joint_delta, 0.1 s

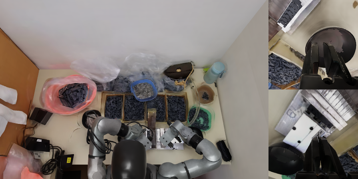R joints -68 -86 73 -24 -7 0 66, 214 -206 64, 0 0 -100, 75 66 0, 1. L joints -125 22 -109 -21 -59 47 -34, 188 -10 70, -1 1 -100, -73 68 1, 10. Camera 26 -4 1120, 39 1 -92, 3 -100 0

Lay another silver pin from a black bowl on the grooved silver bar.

R496539492449527655520499 L489541459456578433474501
